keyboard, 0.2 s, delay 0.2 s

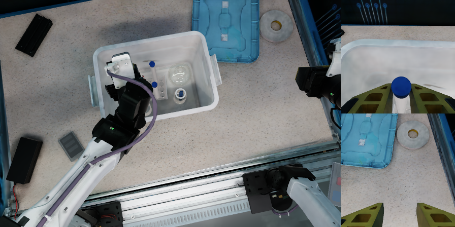R 357 531 192, -4 75 67, 100 0 6, 29. L -125 588 219, -22 43 87, 97 -1 25, 14. Camera 761, 0 99 15, 100 0 0

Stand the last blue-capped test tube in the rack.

L> r1 x7
